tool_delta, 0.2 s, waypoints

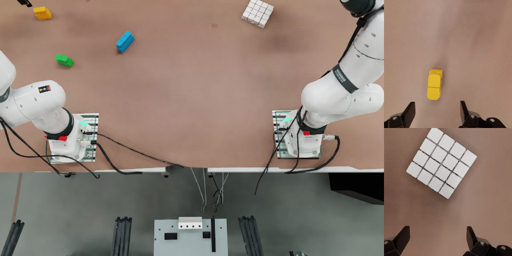R 456 1021 925, 0 100 -1, -8 1 100, 84. L -771 1020 878, 1 100 -1, 28 -1 -96, 69. Camera 1163, 0 97 24, 100 0 0

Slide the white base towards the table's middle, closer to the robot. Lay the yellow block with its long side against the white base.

R506521560499501477501 L488484536501499512501
